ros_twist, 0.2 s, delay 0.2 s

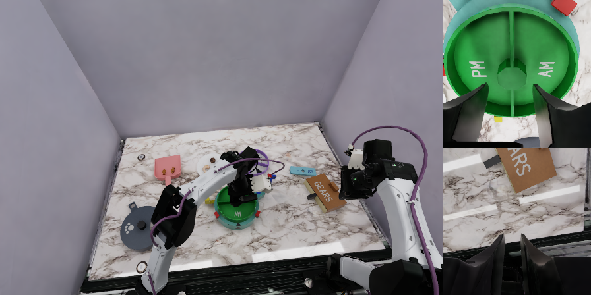R 220 -372 204, 41 -8 -91, -17 -98 0, 20. L 299 -8 95, -2 -25 -97, -100 3 2, 55. Camera -100 73 882, 65 -4 -76, -9 -100 -2

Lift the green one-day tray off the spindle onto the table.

right_twist: {linear: {x: 0.000, y: 0.000, z: 0.000}, angular: {x: 0.00, y: 0.00, z: 0.00}}
right_gripper: {position: 0.020}
left_twist: {linear: {x: -0.002, y: 0.003, z: -0.007}, angular: {x: 0.00, y: 0.00, z: 0.00}}
left_gripper: {position: 0.055}
